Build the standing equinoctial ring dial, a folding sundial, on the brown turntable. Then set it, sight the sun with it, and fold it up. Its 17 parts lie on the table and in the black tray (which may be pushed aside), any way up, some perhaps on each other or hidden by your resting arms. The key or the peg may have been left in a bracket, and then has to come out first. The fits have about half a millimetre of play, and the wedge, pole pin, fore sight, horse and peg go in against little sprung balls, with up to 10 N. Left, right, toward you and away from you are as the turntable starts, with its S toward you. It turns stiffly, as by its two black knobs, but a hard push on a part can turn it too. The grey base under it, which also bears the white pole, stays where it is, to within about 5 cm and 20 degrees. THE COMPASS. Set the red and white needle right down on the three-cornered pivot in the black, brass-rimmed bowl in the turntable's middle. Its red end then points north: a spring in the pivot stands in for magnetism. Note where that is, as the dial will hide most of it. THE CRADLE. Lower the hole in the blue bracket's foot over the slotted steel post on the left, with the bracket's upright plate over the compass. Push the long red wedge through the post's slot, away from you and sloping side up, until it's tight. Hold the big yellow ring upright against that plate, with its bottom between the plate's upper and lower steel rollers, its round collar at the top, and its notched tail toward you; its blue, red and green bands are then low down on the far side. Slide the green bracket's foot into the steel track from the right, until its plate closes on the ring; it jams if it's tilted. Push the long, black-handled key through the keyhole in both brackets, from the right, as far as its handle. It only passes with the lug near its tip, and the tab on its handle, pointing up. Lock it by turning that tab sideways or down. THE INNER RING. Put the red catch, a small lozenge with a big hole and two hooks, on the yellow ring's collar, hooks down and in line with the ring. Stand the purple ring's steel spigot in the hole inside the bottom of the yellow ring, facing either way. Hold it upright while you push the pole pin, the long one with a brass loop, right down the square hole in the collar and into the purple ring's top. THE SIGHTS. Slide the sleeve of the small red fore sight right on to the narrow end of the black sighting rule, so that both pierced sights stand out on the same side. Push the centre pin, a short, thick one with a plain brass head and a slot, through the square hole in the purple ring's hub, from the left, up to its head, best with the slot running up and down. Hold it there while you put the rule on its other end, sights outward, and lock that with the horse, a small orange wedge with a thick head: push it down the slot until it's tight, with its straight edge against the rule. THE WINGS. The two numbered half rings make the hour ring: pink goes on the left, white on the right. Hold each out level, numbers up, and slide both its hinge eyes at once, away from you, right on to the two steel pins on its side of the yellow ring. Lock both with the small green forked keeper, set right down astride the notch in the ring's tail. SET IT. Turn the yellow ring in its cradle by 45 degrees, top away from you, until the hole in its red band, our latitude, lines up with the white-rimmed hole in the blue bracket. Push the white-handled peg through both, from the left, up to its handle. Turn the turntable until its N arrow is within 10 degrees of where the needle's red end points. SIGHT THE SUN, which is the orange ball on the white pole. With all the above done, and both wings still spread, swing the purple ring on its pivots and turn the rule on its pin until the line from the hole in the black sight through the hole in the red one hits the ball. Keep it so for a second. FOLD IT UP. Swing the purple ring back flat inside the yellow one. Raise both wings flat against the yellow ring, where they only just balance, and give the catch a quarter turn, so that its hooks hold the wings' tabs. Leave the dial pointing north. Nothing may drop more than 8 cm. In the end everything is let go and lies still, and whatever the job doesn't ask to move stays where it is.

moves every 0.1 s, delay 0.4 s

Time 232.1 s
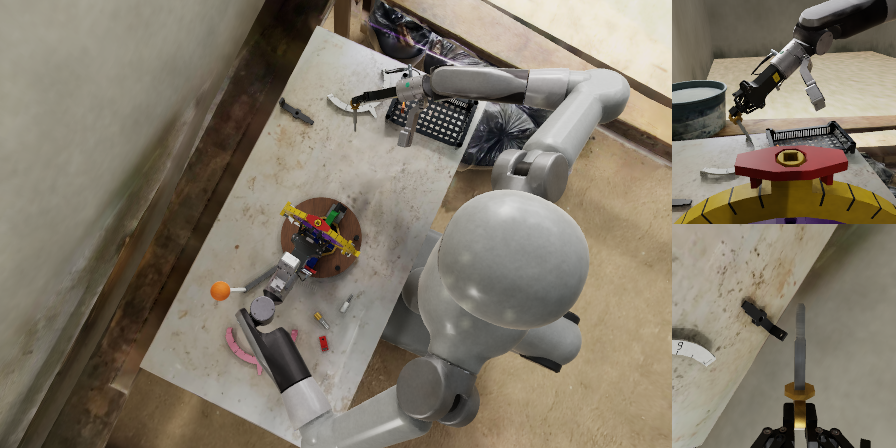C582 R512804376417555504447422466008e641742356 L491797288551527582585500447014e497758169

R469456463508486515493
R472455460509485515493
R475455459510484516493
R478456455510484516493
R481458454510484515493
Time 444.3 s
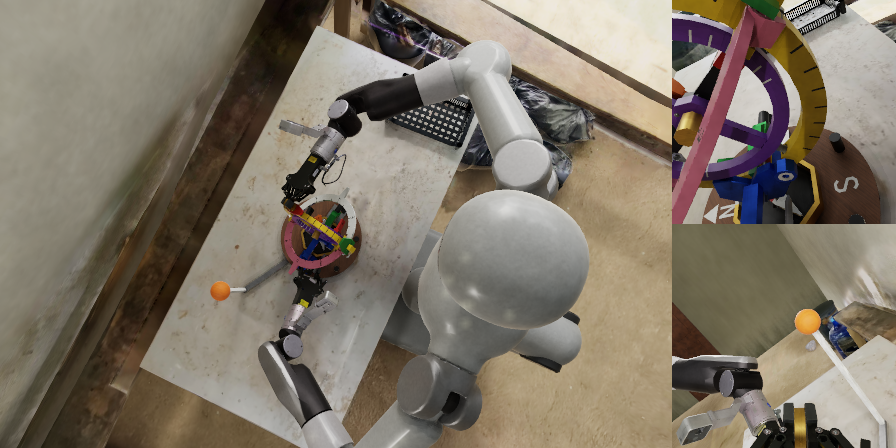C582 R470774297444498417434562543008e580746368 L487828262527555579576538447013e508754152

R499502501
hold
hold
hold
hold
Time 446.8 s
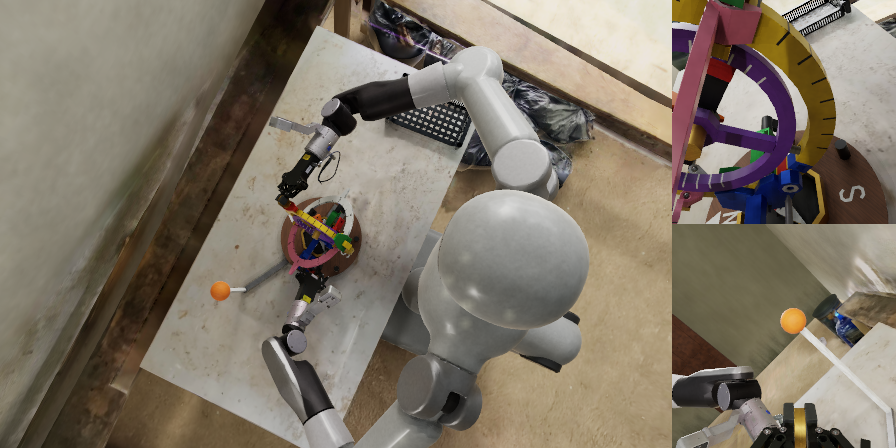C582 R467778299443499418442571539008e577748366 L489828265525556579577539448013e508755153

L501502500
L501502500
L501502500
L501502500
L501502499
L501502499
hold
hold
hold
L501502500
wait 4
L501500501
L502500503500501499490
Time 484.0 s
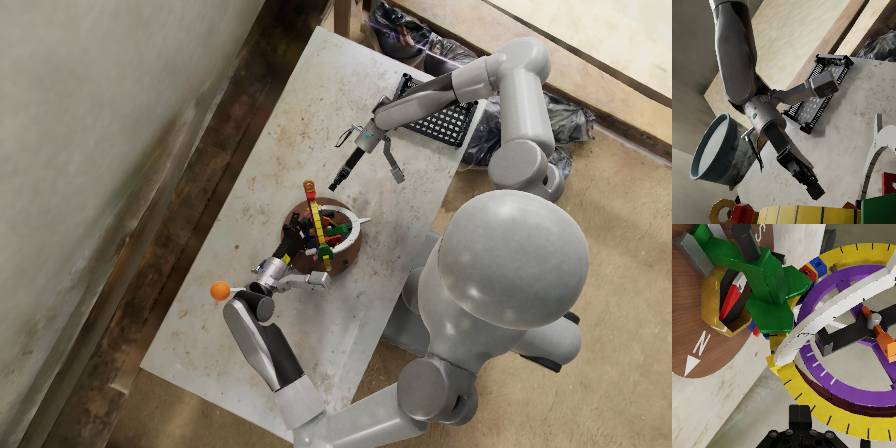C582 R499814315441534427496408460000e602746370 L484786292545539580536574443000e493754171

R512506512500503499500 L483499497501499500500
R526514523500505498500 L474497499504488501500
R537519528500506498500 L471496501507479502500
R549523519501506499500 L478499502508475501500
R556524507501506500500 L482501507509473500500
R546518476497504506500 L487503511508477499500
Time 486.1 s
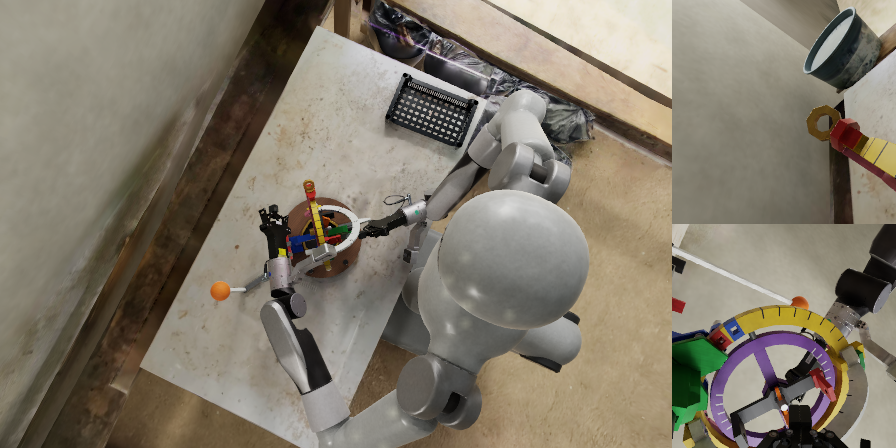C582 R517812281412470462543416466000e612775348 L462785300485520597558581492000e505764165

R496480513500498499500e516488512
R497483516500488491500
R495482520503484489500
R491480517503484489500
R488481515502484490500
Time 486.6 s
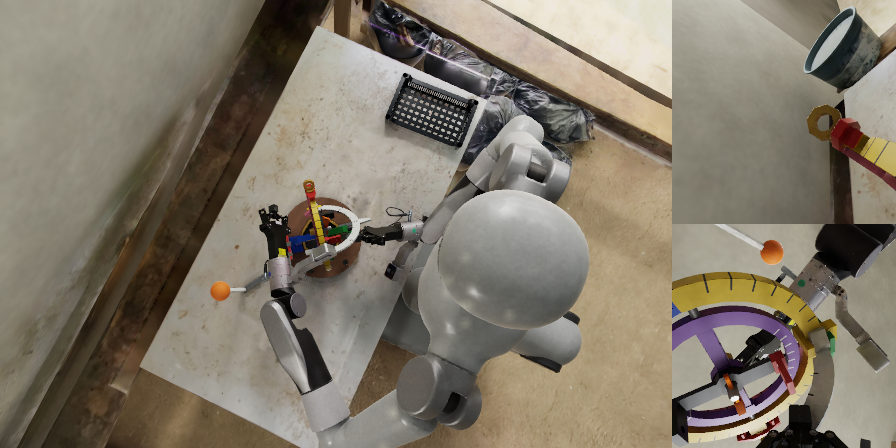C582 R514799279413455481549423460000e614781339 L462785300485520597558581492000e505764165

R485482515502483490500
R481482514503484490500
R479482513503484491500
R477483509503484491500
R475485508503485491500
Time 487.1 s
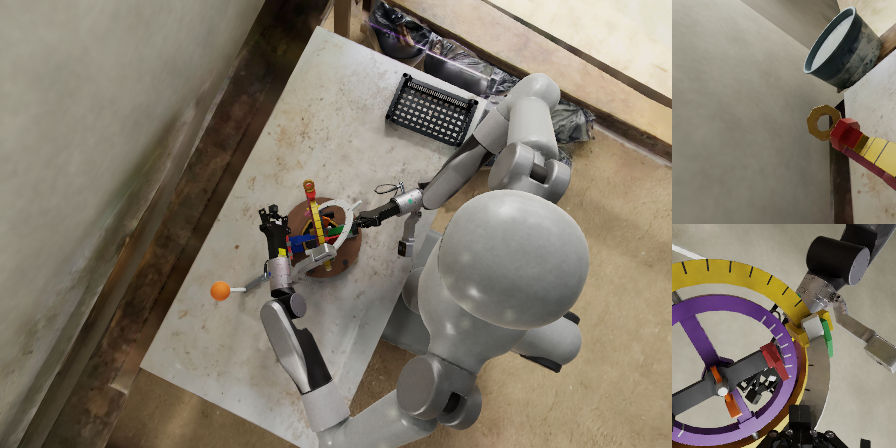C582 R510792286415474455541413472000e615764358 L462785300485520597558581492000e505764165

R477489505502486492500
R478492504502488493500
R483494501502492496500
R488494501502496499500
R495497501
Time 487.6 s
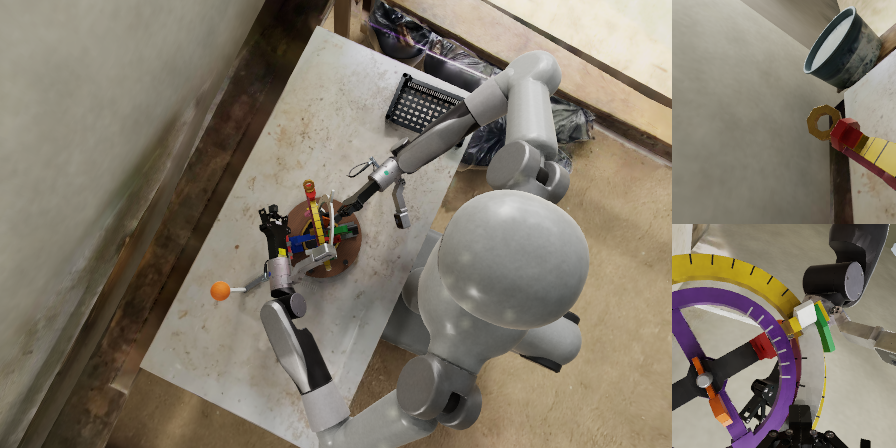C582 R500786289429492430530406481000e610753366 L462785300485520597558581492000e505764165

R497498501
hold
hold
hold
hold
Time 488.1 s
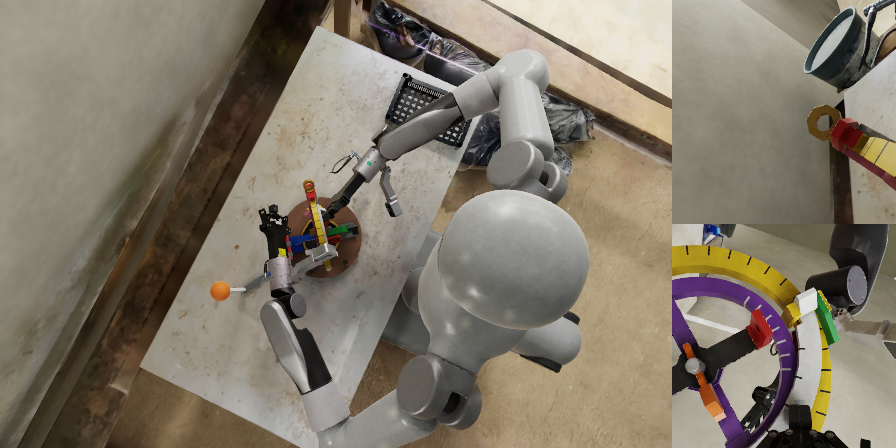C582 R495785289437498423526405482000e604752367 L462785300485520597558581492000e505764165

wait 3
R509500503499500499500
R518500505499500498500
R532501515500500487500
R542500524500500477500
R540498532501501473500
R535498535501501471500
R525496532501501474500
R516497528501502476500
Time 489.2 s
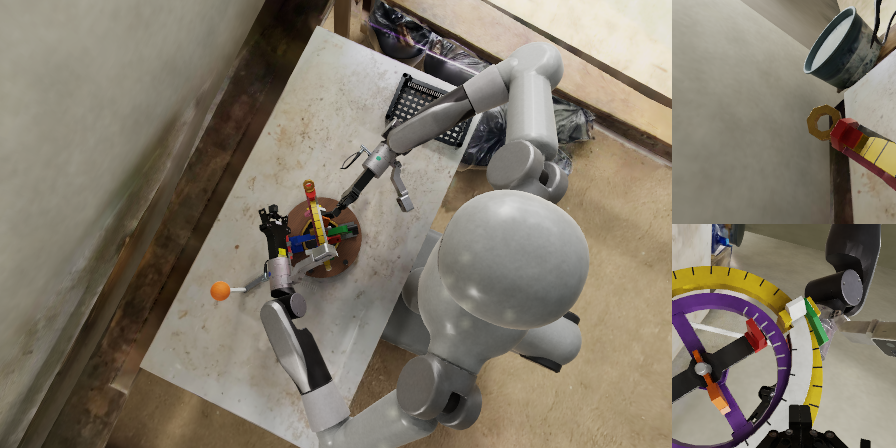C582 R503784293437505422513402484000e610745369 L462785300485520597558581492000e505764165

R509498521500503478500
R504498518499503480500
R498500514497503482500
R493501513497504483500
R486503508495504482500
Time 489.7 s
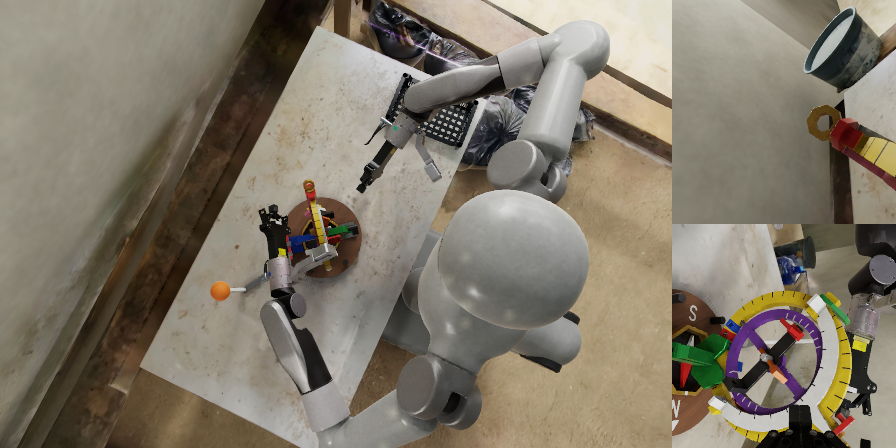C582 R518784308446535424462409485000e622726370 L462785300485520597558581492000e505764165

R479503506493505481500
R465506500490506480500
R452508496487506479500
R452505491488504483500
R456504489492502487500e452532492
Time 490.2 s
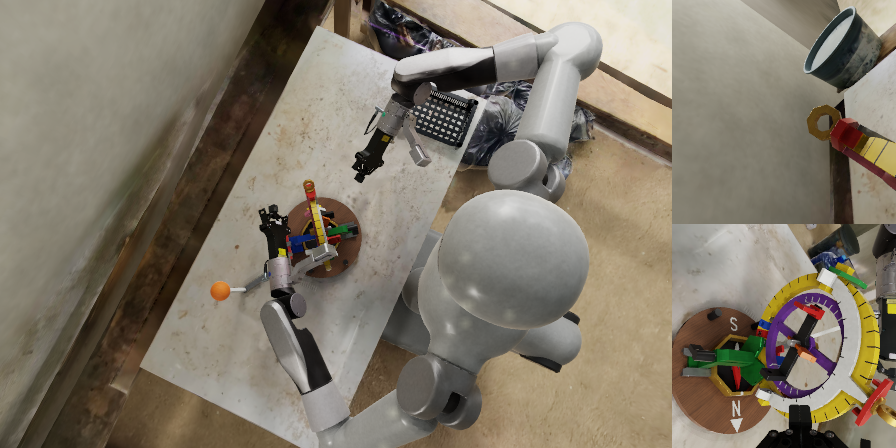C582 R515786314456548424430428496000e618730371 L462785300485520597558581492000e505764165

R468502492495501492500e466522492
R478498493496501496500
R485500497
R487500496501499500500
R489502498503496505500
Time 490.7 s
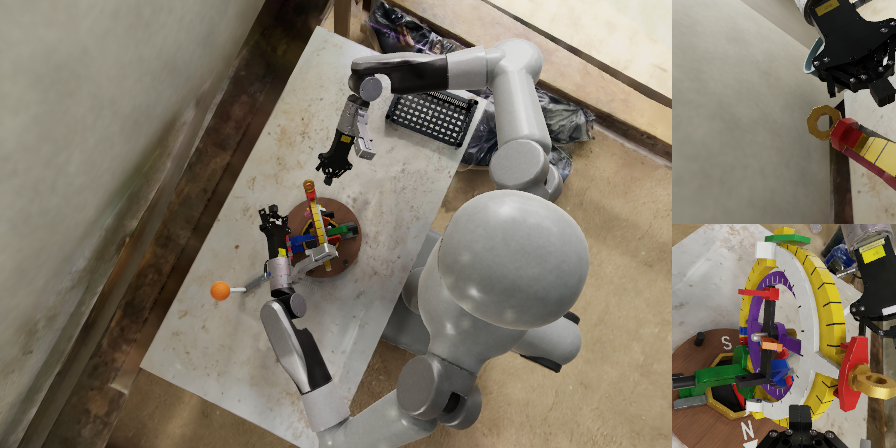C582 R495789312465547419412455512000e596745371 L462785300485520597558581492000e505764165

R490503500504493509500
R490503500504492510500
R489502499504493510500
R489501497504493509500
R489499496504492509500
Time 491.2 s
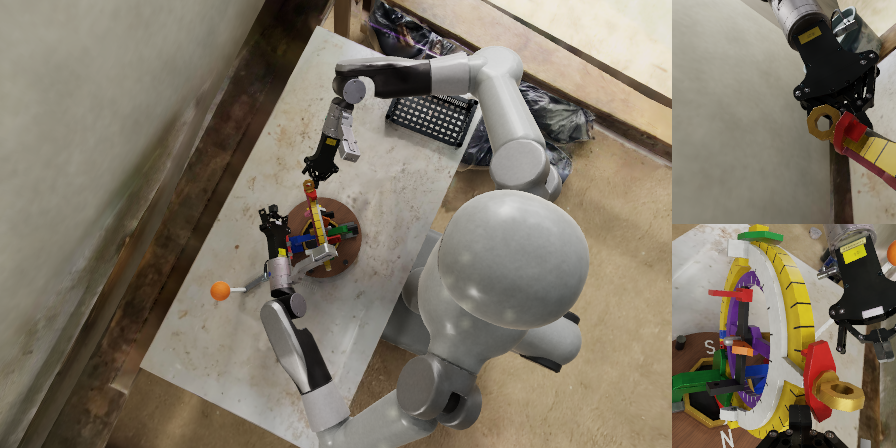C582 R487790311467546418412453509000e587748368 L462785300485520597558581492000e505764165

R489497495504492510500
R489497495504492510500
R490495494504493510500e486494498
R491494493504493510500e488493499
R494495495504494508500
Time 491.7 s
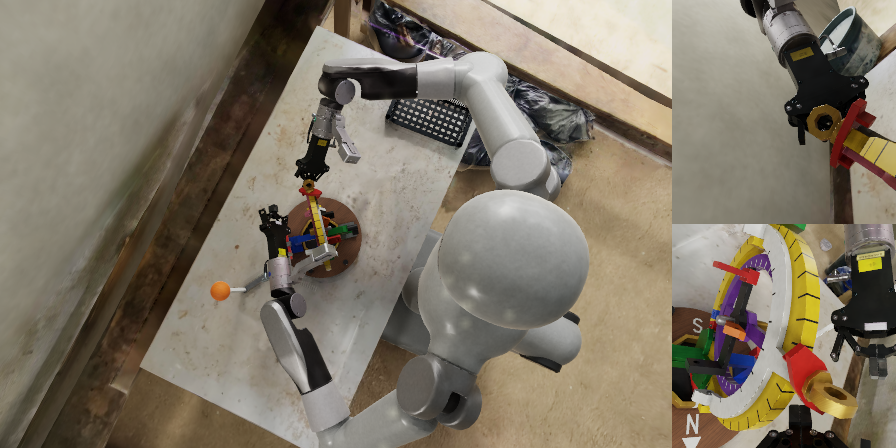C582 R482790310471547417422438492000e580750366 L462785300485520597558581492000e505764165

R495496495503495506500
R498498497501497503500
R499498499
hold
hold
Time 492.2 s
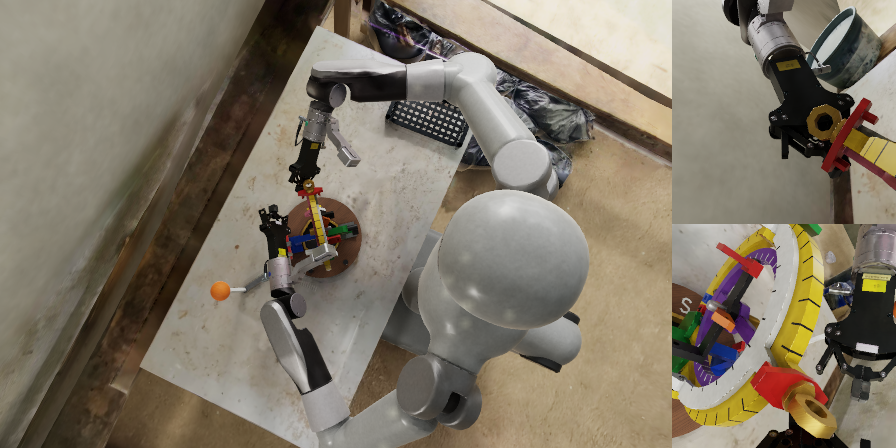C582 R478788307473548417435427478000e574749365 L462785300485520597558581492000e505764165

R498505507500501501500 L494494499499500501500
R496510514500502501500 L488488498499500502500
R487499523497512502500 L473475495500500504500
R479483530494521505500 L464468492499500505500
R482475532493526506500 L458469491500499503500
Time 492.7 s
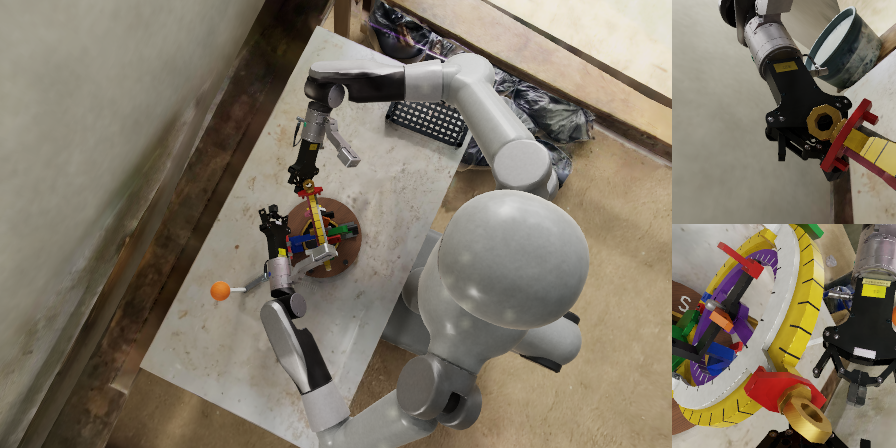C582 R478788307474548416437426477000e574749364 L462785300485520597558581492000e505764165

R485474527493528506500 L459474491
R492482523493525506500 L467485493501499498500
R496491523494522505500 L475490495501499497500
R498497521495516503500 L486496497501500497500
R498497517497511502500e515504499 L490496499e499503506
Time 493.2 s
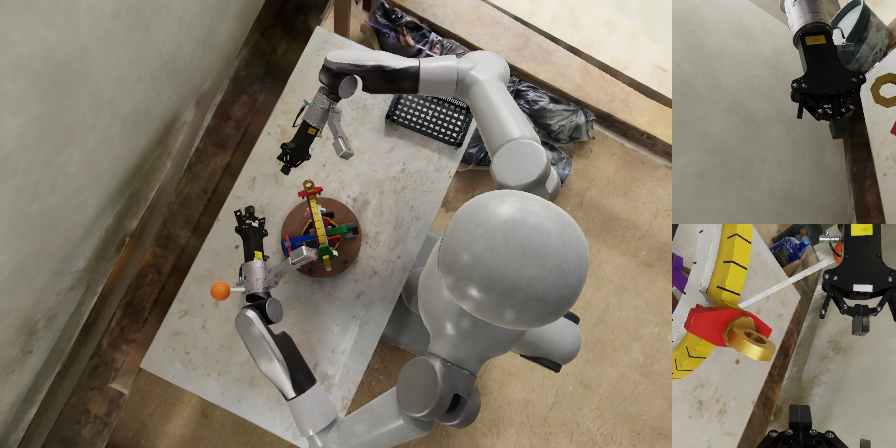C582 R468780320444537426441420504000e583749367 L447774297485521597554583491000e500760167

R498498512498507501500e508505498 L496499500
R499499506499504501500
R500500504
hold
hold
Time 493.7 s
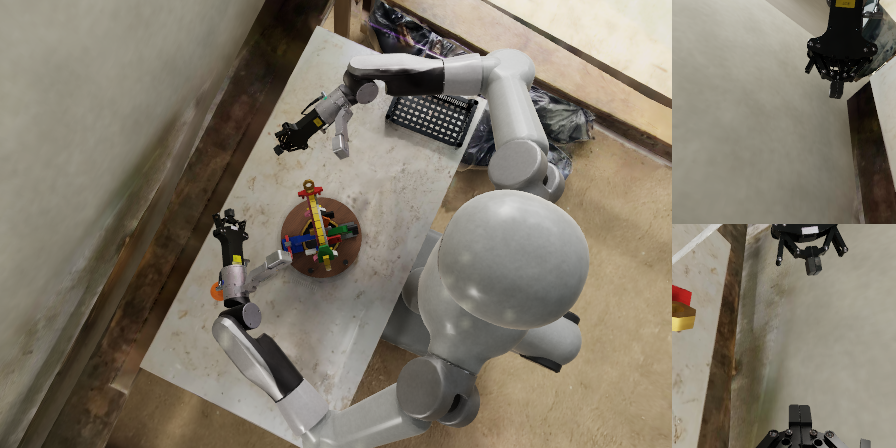C582 R464775330421526445453417529000e595750369 L437770295485520597558581492000e497759170

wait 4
R500500500500500500540 L500500500500500500540
R500500500500500500540 L500500500500500500540
R500500500500500500540 L500500500500500500540
R500500500500500500540 L500500500500500500540
R500500500500500500528 L500500500500500500528
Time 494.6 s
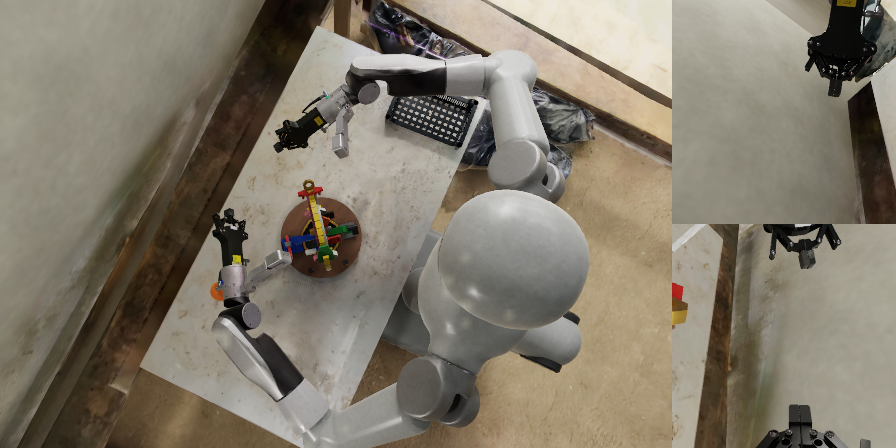C582 R464775332419525447454417531005e597750368 L437770295485520597558581492004e497759170

R500500500500500500515 L500500500500500500515
hold
hold
hold
hold
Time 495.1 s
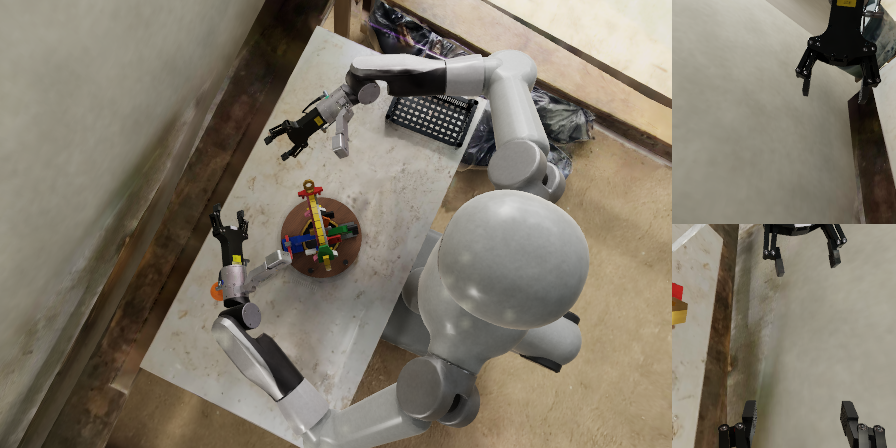C582 R464775332419525447454417531068e597750368 L437770295485520597558581492067e497759170

hold
hold
hold
hold
hold
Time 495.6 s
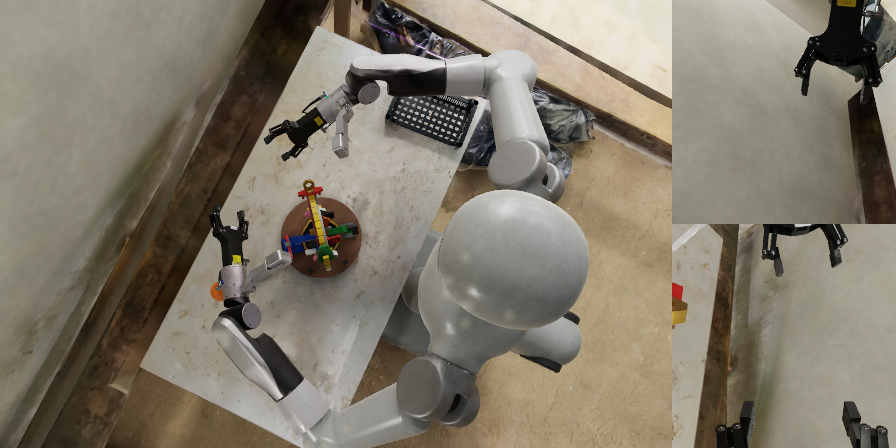C582 R464775332419525447454417531069e597750368 L437770295485520597558581492068e497759170

hold
hold
hold
hold
hold
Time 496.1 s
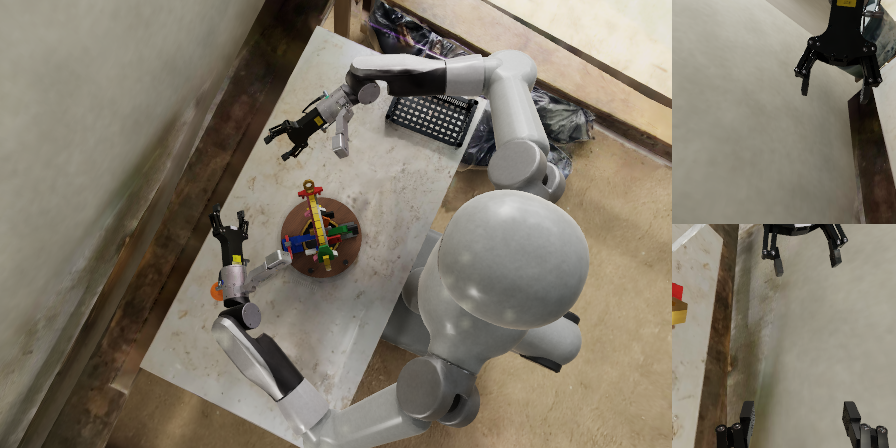C582 R464775332419525447454417531069e597750368 L437770295485520597558581492068e497759170

hold
hold
hold
hold
hold
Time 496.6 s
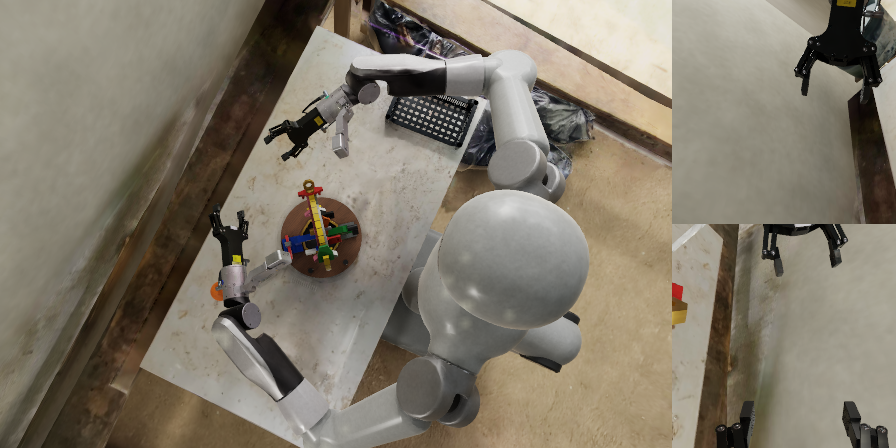C582 R464775332419525447454417531069e597750368 L437770295485520597558581492068e497759170

done
